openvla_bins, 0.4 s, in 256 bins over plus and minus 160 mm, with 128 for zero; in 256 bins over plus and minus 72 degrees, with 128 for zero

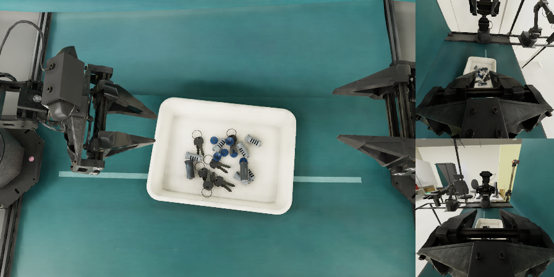R 191 -34 509, -100 -4 -3, 3 -95 30, 61. L -94 -18 566, 89 14 43, 1 94 -33, 35. Camera 797, -2 -29 -96

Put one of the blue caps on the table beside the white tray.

128 128 128 128 128 128 255 178 142 173 129 79 143 137
